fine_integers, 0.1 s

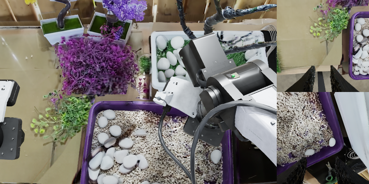R 298 -126 136, 24 -4 -97, 86 -45 23, 47. L 251 234 169, 36 -12 -93, -8 -99 10, 26. Camera 36 6 762, 46 0 -89, 0 -100 0
29784,-12560,13596,25297,15569,2760,4653,25122,23399,16930,29768,-943,5568,2572

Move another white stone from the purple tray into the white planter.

26492,-15712,7656,22161,20505,-1498,4778,25125,23390,16929,29754,-950,5562,2592
